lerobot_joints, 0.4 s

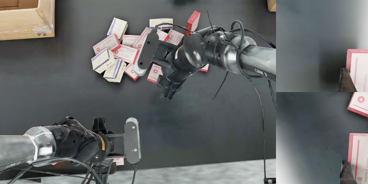R joints 37 109 -59 18 30 -46, 281 -43 79, 11 27 -96, 93 -37 0, 38. L joints -56 96 -28 -16 18 44, 108 89 46, 1 -16 -99, -100 -4 0, 38. Camera -3 -1 853, 31 3 -95, -3 -100 -4
{"right_j1.pos": 36.8, "right_j2.pos": 108.9, "right_j3.pos": -58.6, "right_j4.pos": 17.6, "right_j5.pos": 29.7, "right_j6.pos": -46.4, "right_grip.pos": 38, "left_j1.pos": -55.9, "left_j2.pos": 95.7, "left_j3.pos": -28.1, "left_j4.pos": -15.8, "left_j5.pos": 18.1, "left_j6.pos": 44.1, "left_grip.pos": 38}

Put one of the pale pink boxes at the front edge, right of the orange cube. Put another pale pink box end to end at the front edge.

{"right_j1.pos": 36.8, "right_j2.pos": 108.9, "right_j3.pos": -58.6, "right_j4.pos": 17.6, "right_j5.pos": 29.7, "right_j6.pos": -46.4, "right_grip.pos": 32, "left_j1.pos": -55.2, "left_j2.pos": 102.3, "left_j3.pos": -26.5, "left_j4.pos": -28.0, "left_j5.pos": 10.7, "left_j6.pos": 57.5, "left_grip.pos": 31}
